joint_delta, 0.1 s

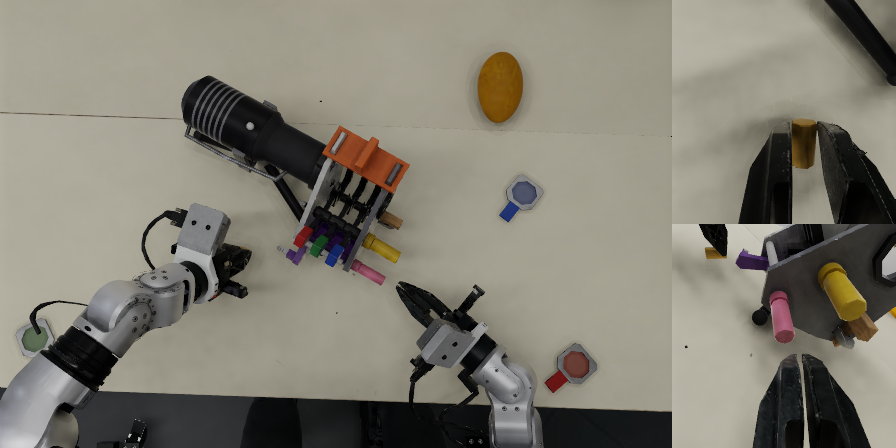R joints 6 -15 0 -10 -8 -18 47, 256 -73 71, 65 74 -16, 72 -53 45, 0. L joints -43 70 -45 -7 -97 41 12, 304 147 43, 48 -38 -79, -32 -91 25, 14. Camera 144 13 840, 25 1 -97, 3 -100 0

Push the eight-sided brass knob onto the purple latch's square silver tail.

R508508510502495489492500 L554503537489479413490486
